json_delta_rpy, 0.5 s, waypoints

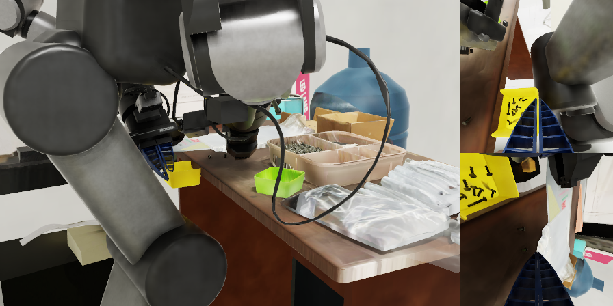R 216 87 18, 32 72 -62, 25 56 79, 0. L 67 94 -17, -2 -77 -64, -99 13 -11, 2. Camera -297 -723 267, 51 82 -26, 85 -53 0

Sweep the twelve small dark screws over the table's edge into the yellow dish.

{"right": {"position": {"x": -5.1, "y": 0.2, "z": -9.0}, "rotation": {"roll": 0.0, "pitch": 0.0, "yaw": -0.1}}, "left": {"position": {"x": 2.0, "y": 14.0, "z": 0.0}, "rotation": {"roll": 0.0, "pitch": 0.0, "yaw": 0.3}, "grip": 0.00}}
